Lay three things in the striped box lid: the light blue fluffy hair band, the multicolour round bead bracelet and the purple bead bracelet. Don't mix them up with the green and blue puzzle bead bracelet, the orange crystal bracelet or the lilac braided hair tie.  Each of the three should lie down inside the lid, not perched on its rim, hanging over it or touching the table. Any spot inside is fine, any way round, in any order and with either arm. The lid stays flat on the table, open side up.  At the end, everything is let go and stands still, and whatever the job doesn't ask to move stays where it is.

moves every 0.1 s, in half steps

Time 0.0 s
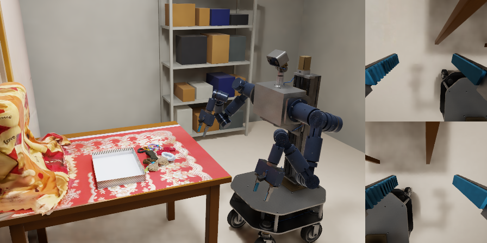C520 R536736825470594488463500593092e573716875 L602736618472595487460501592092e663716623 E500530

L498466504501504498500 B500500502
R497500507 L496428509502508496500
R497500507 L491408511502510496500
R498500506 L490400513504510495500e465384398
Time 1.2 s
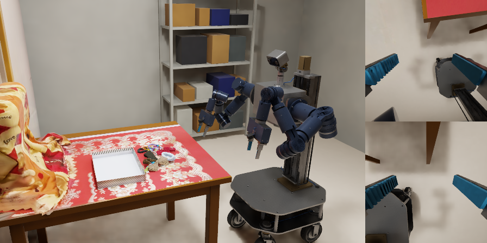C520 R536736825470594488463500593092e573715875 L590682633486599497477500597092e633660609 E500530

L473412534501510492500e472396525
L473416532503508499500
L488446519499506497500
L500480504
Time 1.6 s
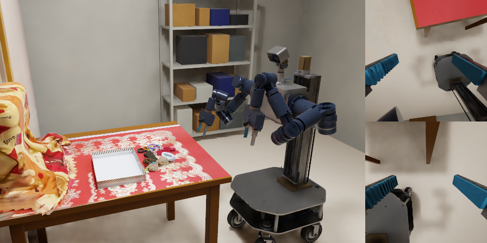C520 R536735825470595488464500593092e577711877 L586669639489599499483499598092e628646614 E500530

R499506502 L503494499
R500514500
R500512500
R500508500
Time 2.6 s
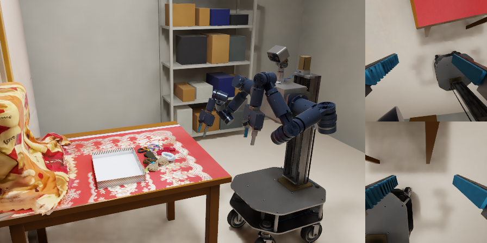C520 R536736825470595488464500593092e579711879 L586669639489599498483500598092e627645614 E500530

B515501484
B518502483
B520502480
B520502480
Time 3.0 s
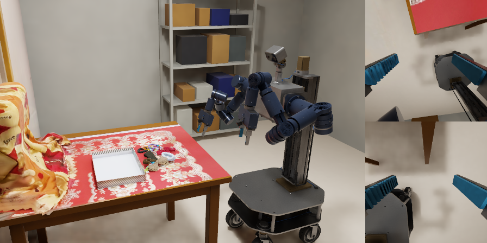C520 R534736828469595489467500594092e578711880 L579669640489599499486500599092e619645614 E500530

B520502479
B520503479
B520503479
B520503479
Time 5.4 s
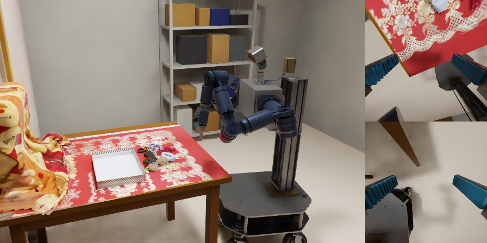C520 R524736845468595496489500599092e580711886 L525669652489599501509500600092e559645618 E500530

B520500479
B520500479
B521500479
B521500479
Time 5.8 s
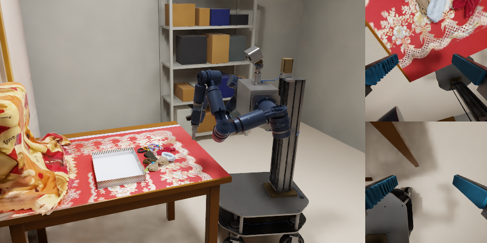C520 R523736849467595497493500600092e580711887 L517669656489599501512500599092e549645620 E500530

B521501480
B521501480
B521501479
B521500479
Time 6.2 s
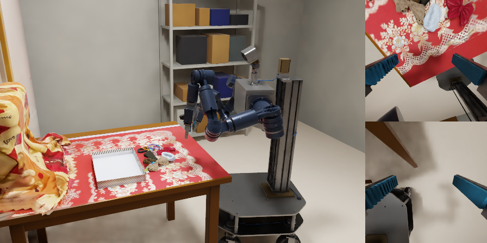C520 R522736852467595499497500600092e580711888 L508669659490599502516500599092e539645622 E500530

B521500479
B521500480
B520500480
B520501479
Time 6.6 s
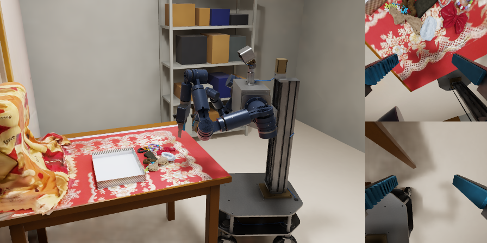C520 R521736855467595500500500600092e581711889 L500669663490599502520500598092e530645625 E500530

B520501479
B521501479
B521501479
B521501480
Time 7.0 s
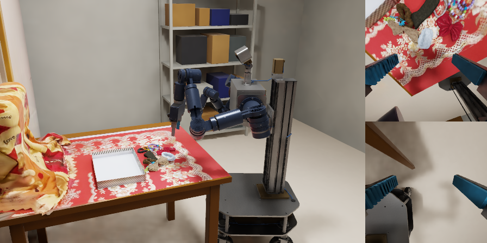C520 R521736859467595501504500600092e581711890 L492669668490599503524500597092e520645628 E500530

B521501480
B521500479
B516500485
B511500490
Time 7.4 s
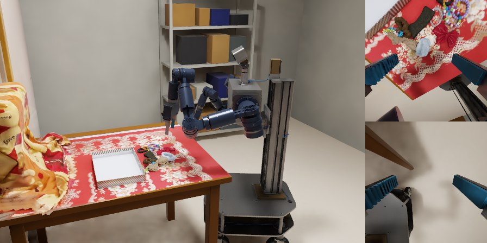C520 R520736862467595502508500600092e582711891 L484669672490599503527500596092e512645631 E500530

B506500495
hold
hold
hold
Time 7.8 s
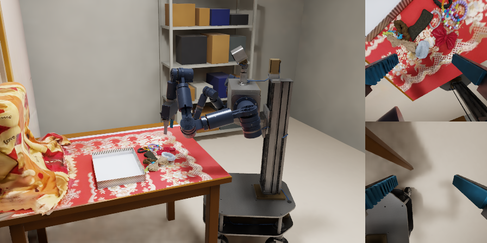C520 R520736862467595502509500600092e582711891 L483669673490599503528500596092e510645632 E503531

hold
E641555
E641555
E596521
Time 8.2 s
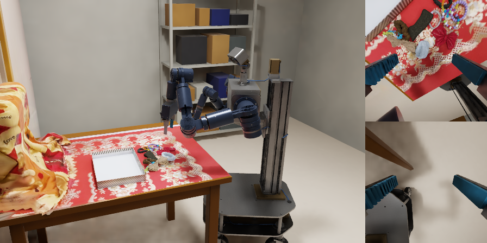C520 R520736862467595502509500600092e582711891 L483669673490599503528500596092e510645632 E523541

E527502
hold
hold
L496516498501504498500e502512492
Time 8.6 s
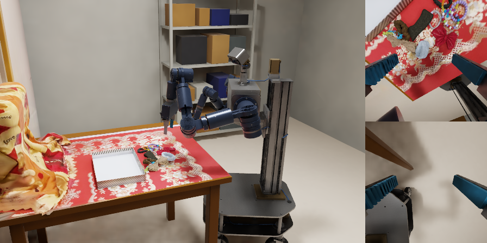C520 R520736862467595502509500600092e582711891 L483669673490599503529500596092e510647631 E528541

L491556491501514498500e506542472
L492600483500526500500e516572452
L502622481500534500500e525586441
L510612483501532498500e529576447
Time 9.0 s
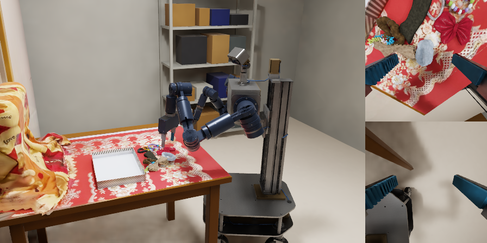C520 R520736863467595503509500600092e582711891 L482690670491599506549500587092e513658623 E528541

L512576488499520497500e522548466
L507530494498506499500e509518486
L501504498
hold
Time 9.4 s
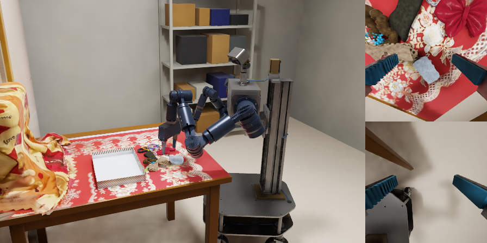C520 R520736862467595502509500600092e582711891 L484697668492600505553500585092e515664619 E528541

hold
hold
L510502493500484500474
L520504490500468500474
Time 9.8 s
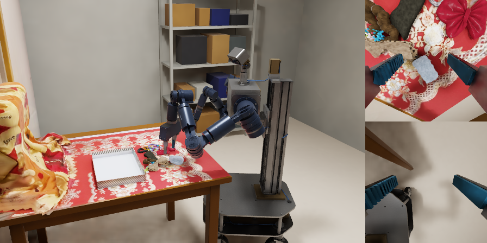C520 R520736862467595503509500600092e582711891 L485697668491599505546500589072e516664618 E528541

L523506489500466500491e510486469
L524506487500464500500e511478461
L524504487502464501500
L524506487500464500500
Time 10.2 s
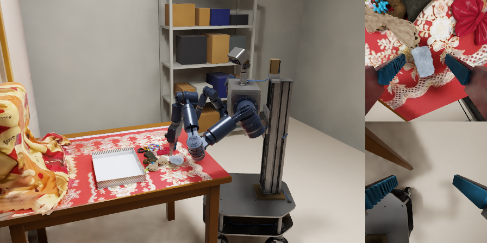C520 R520736863467595503509500600092e582711891 L490698665489599503519499598068e518662613 E528541

L523506489501464498500
L523506489500464500500e511478472
L512516492500482500500e512478470
L502522496
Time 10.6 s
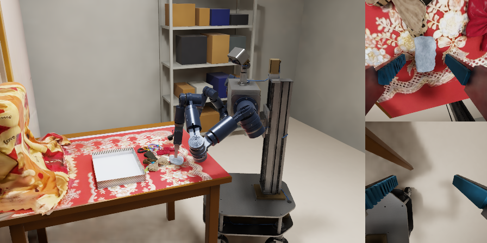C520 R520736863467595503509500600092e582711891 L493700663490599501500499600068e520661609 E528541

L501526498
L500528500
L500528500
L500528500
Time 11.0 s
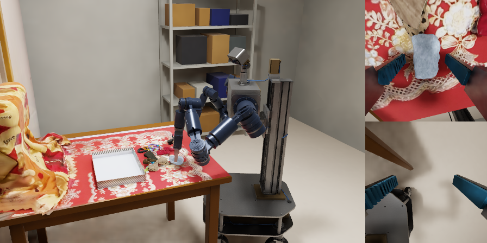C520 R520736863467595503509500600092e582711891 L493706663490599501500499600068e521664608 E528541

L502518501e505500494
L502504501500500500465e501492494
L498498499500500500465
L498500499500500500483
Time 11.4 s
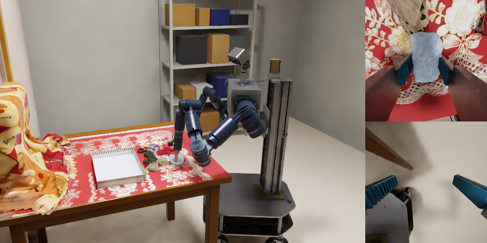C520 R520736863467595503509500600092e582711891 L493708663490599501500499600037e522665607 E528541

L500500500500500500495
hold
hold
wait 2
L498458499
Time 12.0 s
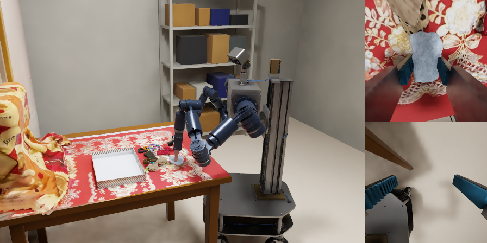C520 R520736863467595503509500600092e582711891 L493706663490599501500499600034e522663607 E528541

L496418498
L471406482
L450406466
L469448477
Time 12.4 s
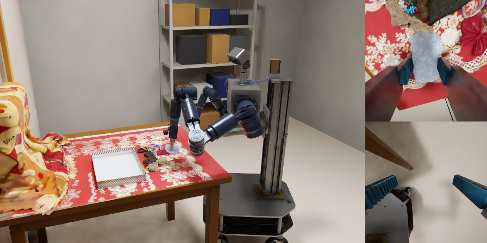C520 R520736863467595503509500600092e582711891 L487689659490599501500499600034e519652608 E528541

L493486497
hold
hold
L492500498e500498500
L471500500504498502500e501498498
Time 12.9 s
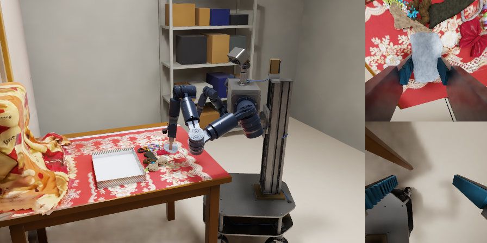C520 R520736863467595503509500600092e582711891 L485688658490599501500499600034e519651608 E528541

L444502498508498506500e503500495
L418504486511498510500e506500492
L398506473510496511500e506500492
L385508453507496514500e506498492
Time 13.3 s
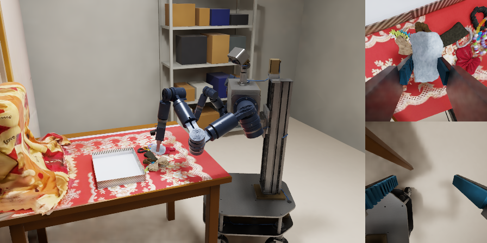C520 R520736863467595503509500600092e582711891 L466689654482598508500492600034e520651607 E528541

L377512432503498517500e507498490
L381514414500498520500e507498490
L395514398493496519500e507498490
L410514394491498515500e505498494
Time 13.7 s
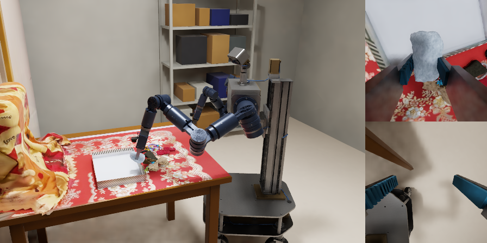C520 R520736863467595503509500600092e582711891 L442692635468595506500494600034e521650604 E528541

L430512404490498513500e504498495
L452510423490498508500e504498495
L474506452493500506500e502498496
L491502482e502500496
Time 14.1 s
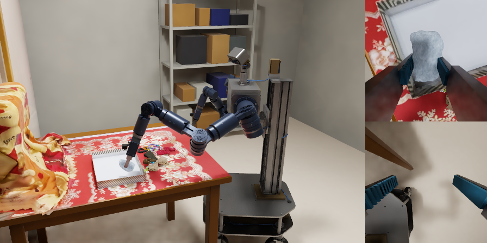C520 R520736863467595503509500600092e582711891 L433695621463593500499500600034e522650603 E528541

hold
hold
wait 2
L500512500
L500524500
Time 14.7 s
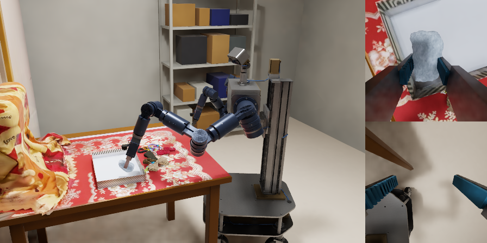C520 R520736862467595503509500600092e582711891 L432696621463593500499500600034e522651603 E528541

L503528499
L503528499
L500528500e498530508
L500528500e498532510
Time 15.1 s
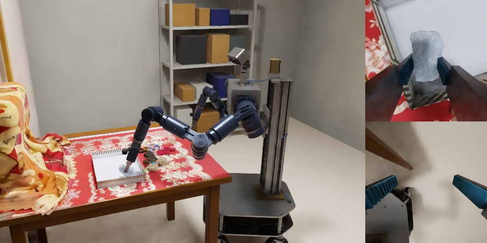C520 R520736862467595503509500600092e582711891 L433702620462593499499500600034e523656603 E528541

L502520501
L500506500501500498535
L500500500501500498535
L500498500500500500518
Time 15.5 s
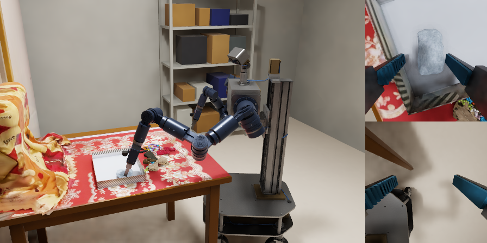C520 R520736862467595503509500600092e582711891 L433704620463593500499500600069e523657603 E528541

hold
hold
hold
L499460502
L500418504
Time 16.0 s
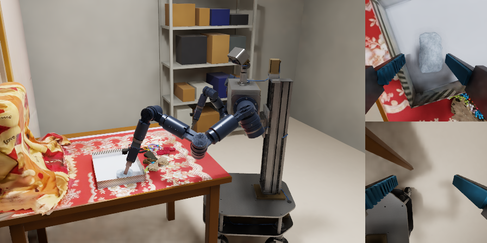C520 R520736862467595502508500600092e582711891 L433698620463593500499500600069e522655604 E528541

L507404532
L513404561e473468540
L509450537e482490529
L500488509
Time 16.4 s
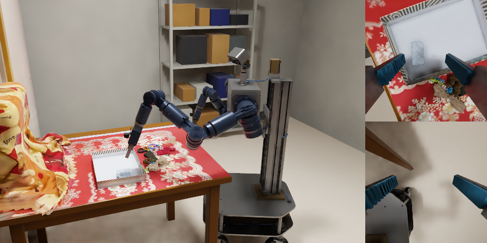C520 R520736863467595503509500600092e582711891 L434683629462593500500500600069e518649610 E528541

hold
hold
hold
L500506515e497502507
L499520559503502495500e483508532
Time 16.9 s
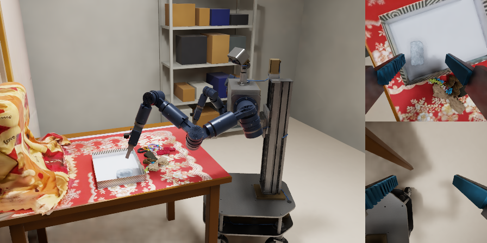C520 R520736862467595503509500600092e582711891 L434684632463593500500499600069e517649612 E528541

L503536612503504488500e468514565
L513546663502506486500e461518592
L525550691501508485500e463520613
L542546707501510485500e468520629
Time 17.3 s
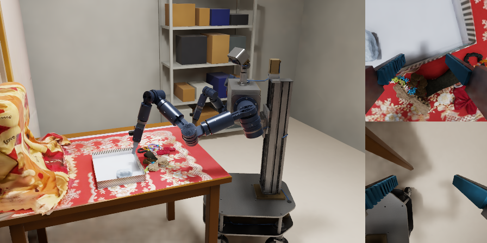C520 R520736862467595502508500600092e582711891 L439694667474596503503498600069e510653632 E528541

L559538718500512487500e478518640
L572528708499510488500e492512640
L579516689497510492500e502504631
L575508652496508494500e511500609
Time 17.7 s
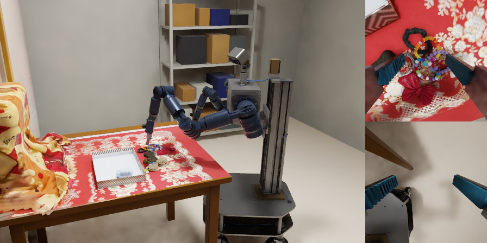C520 R520736862467595502508500600092e582711891 L454700709481598503509499600069e508655659 E528541

L560502612497506496500e512498583
L539498569e510500549
L515500525e503500517
L503500503
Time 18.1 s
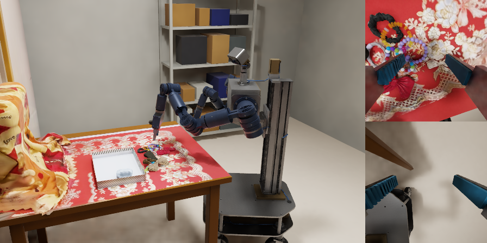C520 R520736863467595503509500600092e583711892 L461700721482598502512500599069e510655670 E528541

hold
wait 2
L502500496501496498500e500502500
L507500481501484498500e500510496
L511500466502468496500e502520492
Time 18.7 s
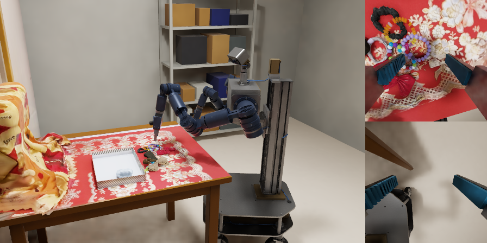C520 R520736863467595503509500600092e583711892 L462700718484599501502499600069e510657669 E528541

L514500451501456494500e502526490
L516502441501450494500e503530488
L518504438501450494500e504532486
L516504441501454494500e503528488
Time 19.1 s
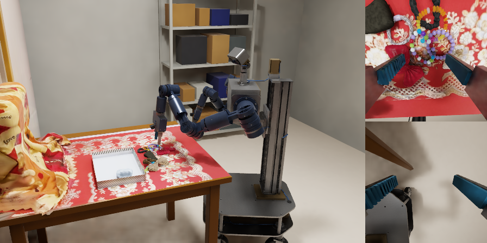C520 R520736863467595503509500600092e583711892 L465700706489599497465499594069e511663667 E528541

L513502453500462496500e504522491
L509502471499476497500e503514495
L505500489500492500500e501506498
hold
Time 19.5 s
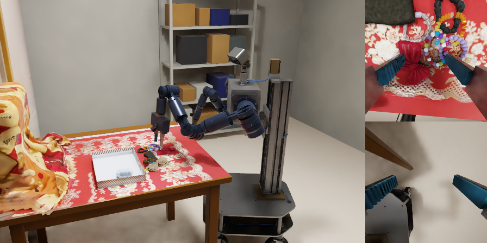C520 R520736863467595503509500600092e582711892 L467700701491599495451500587069e511665666 E528541

hold
hold
hold
L496512500500500500460
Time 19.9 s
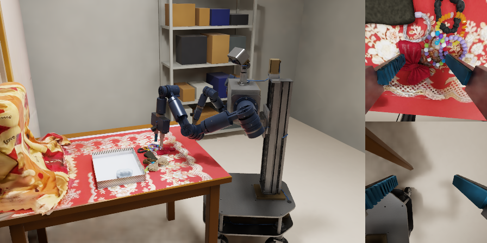C520 R520736863467595503509500600092e582711892 L467701701491599495451500587060e511666666 E528541

L492524498500500500460
L493526497500498500472
L493526497500498500490
L490526498e498502486
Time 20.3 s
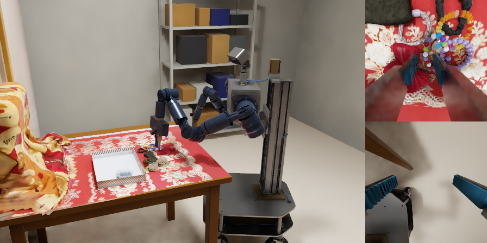C520 R520736863467595503509500600092e582711892 L465706700491599495451499587026e512668664 E528541

L492522498e496498485
L496516498
L500512500
L500506500500500500476
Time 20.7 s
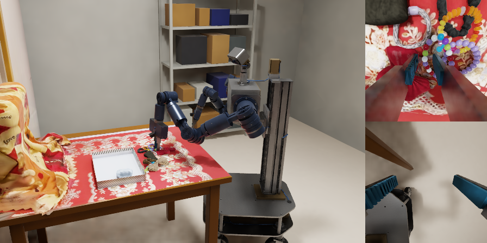C520 R520736863467595503509500600092e582711892 L464710700491599495451500587016e511669662 E528541

L500500500500500500476
L500500500500500500493
L500500500500500500494
L500500500500500500495
L500500500500500500495
L500488500
L500476500
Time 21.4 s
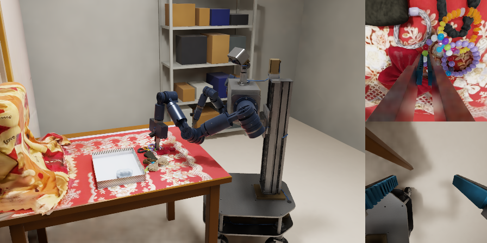C520 R520736863467595503509500600092e582711892 L464708700491599495451500587007e511668662 E528541

L498450499
L496430498
L473416483
L450410466
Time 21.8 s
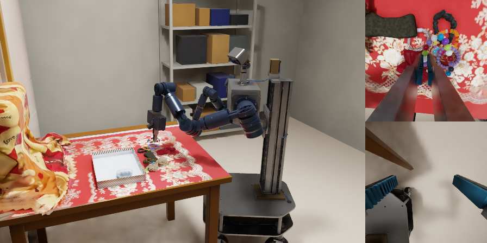C520 R520736863467595503509500600092e582711892 L460694697491599495451500587007e509657663 E528541

L467446480
L491484496
hold
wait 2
L481506489500502504495e499502493
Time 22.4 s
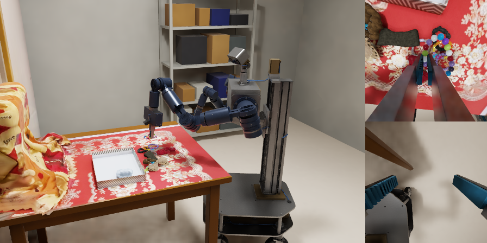C520 R520736863467595503509500600092e582711892 L456689695490599495451499587007e508650661 E528541

L431518459499508517495e496512465
L379528418495516531495e494524436
L354528382488520541495e498534418
L356520367483524543495e503536413
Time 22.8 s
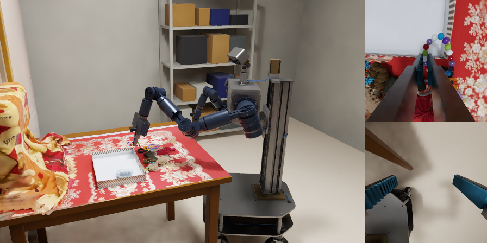C520 R520736863467595503509500600092e582711892 L431694676466594492465495593007e508655650 E528541

L383510376477522536495e506528426
L430500419483514523495e506516454
L477500465492504507495e502506481
L498500495
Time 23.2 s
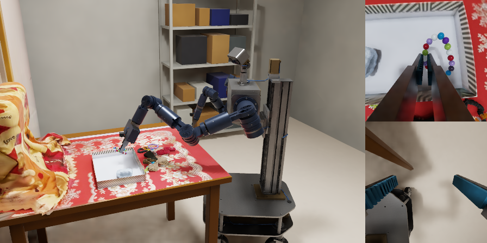C520 R520736862467595502508500600092e582711891 L418695660452587486473500596007e509658640 E528541

hold
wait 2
L500512500
L498524499
L500528500
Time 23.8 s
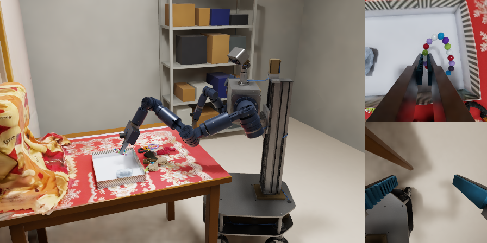C520 R520736862467595502508500600092e582711891 L418698661452587486473500596007e509660640 E528541

L500528500
L500528500
L501528498e506528505
L501518498e505522509
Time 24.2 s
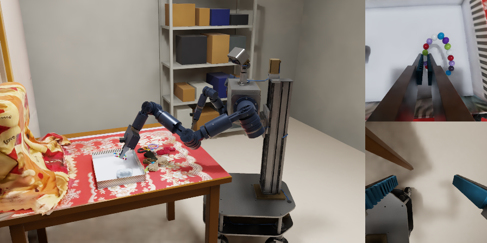C520 R520736862467595502508500600092e582711891 L418704660452587486472501596007e510664640 E528541

L502506501500500500523
L500500500500500500523
L500500500500500500510
hold
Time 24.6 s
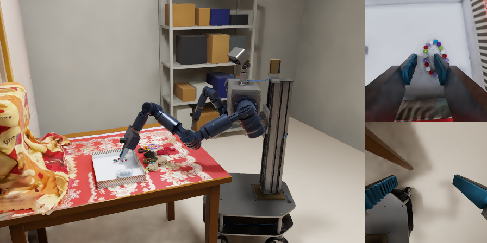C520 R520736862467595502508500600092e582711891 L418704660452587486473500596029e510665640 E528541

hold
hold
L499458502500500500507
L503418504500500500507
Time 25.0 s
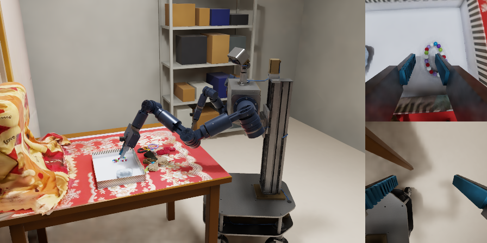C520 R520736862467595502508500600092e582711891 L418698660452587486473501596035e510662641 E528541

L518404528502500501531
L534406551502500501529
L521450532500500500512
L505486509e500500513
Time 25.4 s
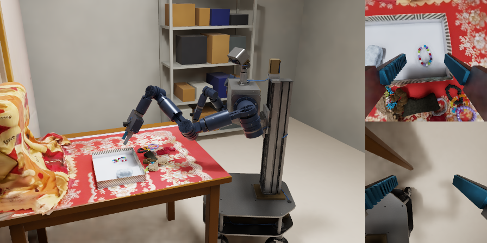C520 R520736862467595502508500600092e582711891 L423683668452587487473499596065e508654646 E528541

Le501508507
hold
hold
hold
L516514536501508494500e500506515
